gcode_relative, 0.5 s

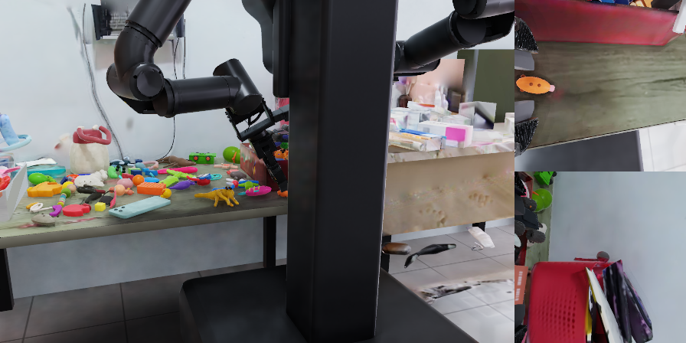R 265 -231 287, 95 13 -28, 13 -99 -1, 82. L 122 -15 39, 9 -45 -89, -99 7 -14, 31. Camera -1040 453 405, 91 -31 -26, -32 -95 0

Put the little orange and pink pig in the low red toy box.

T2 G91 G1 X1.5 Y-3.3 Z-17.3 A0.0 B0.0 C0.0 S30.4
